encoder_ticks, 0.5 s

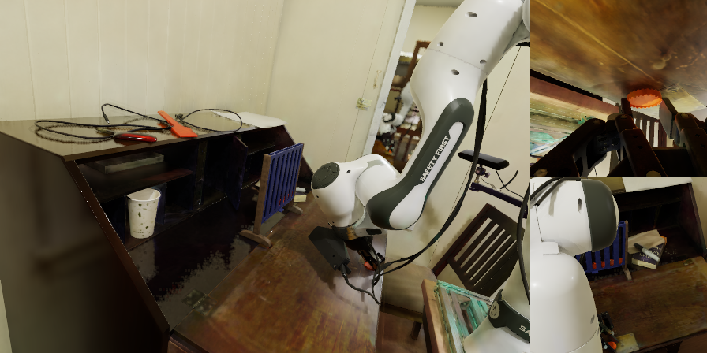R joints 2 11 -10 -152 -42 128 165, 269 -155 6, -46 -50 -74, 71 -70 3, 30. Camera 344 588 430, 33 -89 -33, -90 -39 16
2071,2177,1930,321,1565,3502,3921,30

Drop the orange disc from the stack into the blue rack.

2059,1921,1920,266,1596,3464,3915,0
